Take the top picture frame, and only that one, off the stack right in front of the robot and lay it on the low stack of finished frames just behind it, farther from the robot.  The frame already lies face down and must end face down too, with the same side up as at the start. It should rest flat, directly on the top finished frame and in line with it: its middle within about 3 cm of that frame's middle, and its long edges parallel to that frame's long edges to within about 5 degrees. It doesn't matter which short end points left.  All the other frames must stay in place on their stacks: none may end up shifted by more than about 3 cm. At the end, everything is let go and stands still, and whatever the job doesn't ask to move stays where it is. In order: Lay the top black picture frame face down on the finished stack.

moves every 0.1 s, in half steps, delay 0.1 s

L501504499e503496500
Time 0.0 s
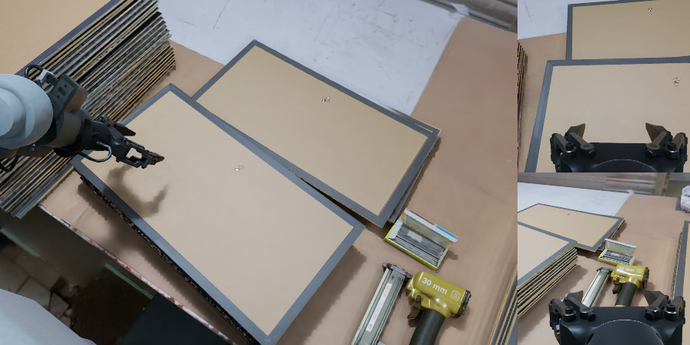C561 R567657245514558580599500483090e485624127 L445662355536585538574499433089e330583332

L507514493496500498500e510484502
L513526488492500497500e518466502
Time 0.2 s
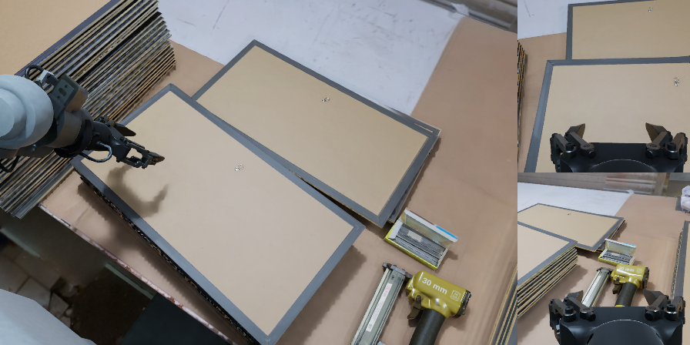C561 R567657245514558580599500483090e485624127 L446662355536585538574498433089e331583332

L513534491490498495500e528448501
L510540496490496495500e536434497
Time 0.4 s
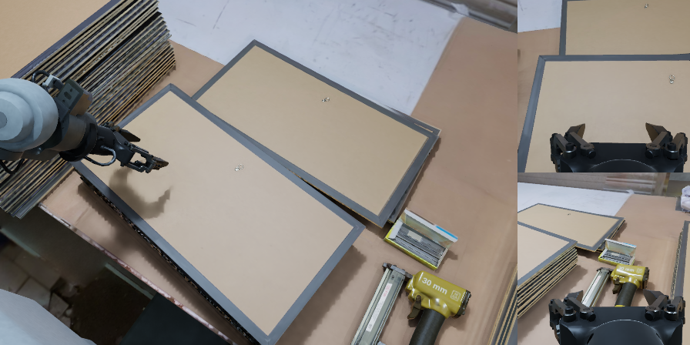C561 R567657245514558580599500483090e485624127 L447664354538586536574496433089e332580332

L502544509493494495500e541424492
L492540524496492493500e545416484
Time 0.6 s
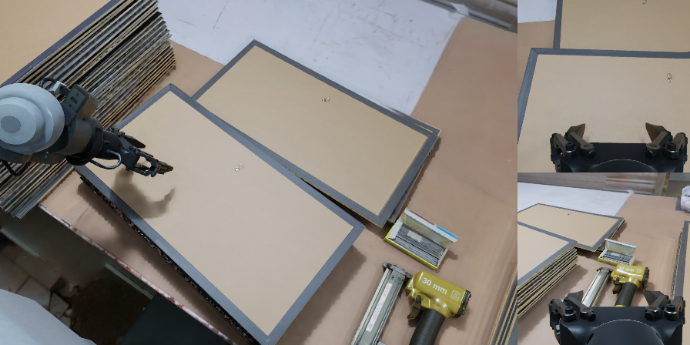C561 R567657245514558580599500483090e485624127 L449669353540586532574490434089e337572332

L477532540500490492500e545412472
L462518559506488492500e547410463
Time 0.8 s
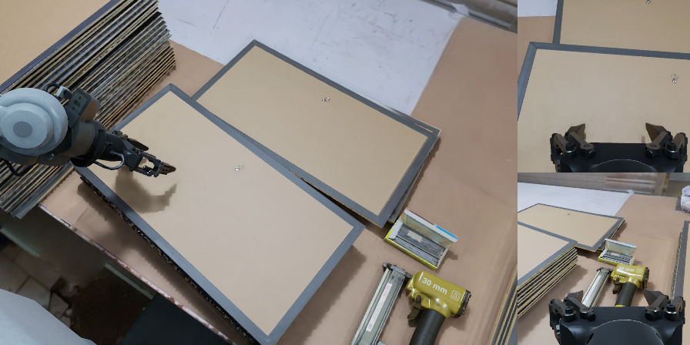C561 R567657245514558580599500483090e485624127 L449673355542585532576487436089e341563330

L451504574512486492500e547414457
L441488583515488492500e545420451
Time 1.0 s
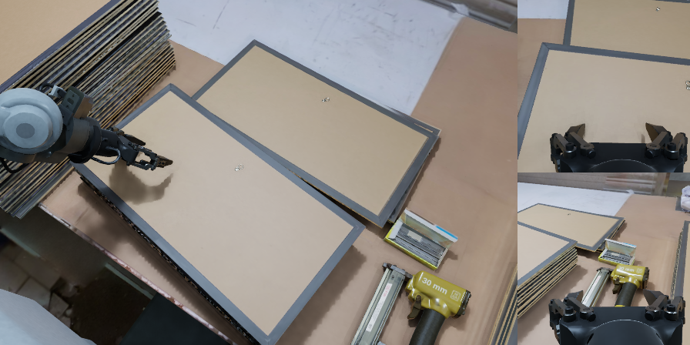C561 R567657245514558580599500483090e485624127 L446674361544582536578485439089e346554326

L434474582517490492500e541428447
L433464577519490494500e535438446
